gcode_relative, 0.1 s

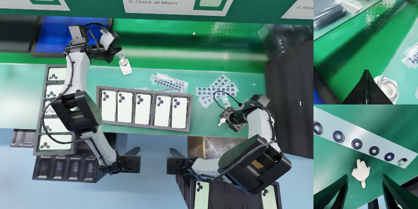R 233 -367 25, -2 2 -100, -73 -69 0, 60. L 554 191 136, 52 -62 -59, -76 -65 1, 0. Camera 149 -7 780, 20 0 -98, 4 -100 0

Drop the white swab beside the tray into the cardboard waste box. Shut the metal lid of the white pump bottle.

T1 G91 G1 X-0.2 Y0.0 Z-3.0 A-0.1 B-0.1 C0.1 S59.8
